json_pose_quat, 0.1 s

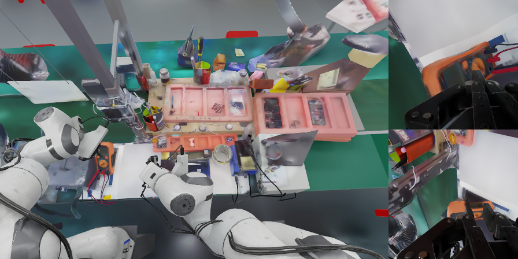R 302 156 249, 52 45 -72, -82 3 -57, 20. L 386 413 165, -11 -13 -99, -90 44 4, 0. Camera 75 -38 1141, 40 0 -92, -3 -100 -1
{"right": {"position": [0.302, 0.156, 0.249], "rotation": [0.368, -0.696, 0.615, -0.047], "gripper": 0.020}, "left": {"position": [0.386, 0.413, 0.165], "rotation": [0.082, 0.531, -0.843, 0.028], "gripper": 0.000}}

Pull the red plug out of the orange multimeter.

{"right": {"position": [0.298, 0.201, 0.239], "rotation": [0.384, -0.725, 0.571, -0.023], "gripper": 0.021}, "left": {"position": [0.394, 0.411, 0.154], "rotation": [0.079, 0.536, -0.840, 0.033]}}
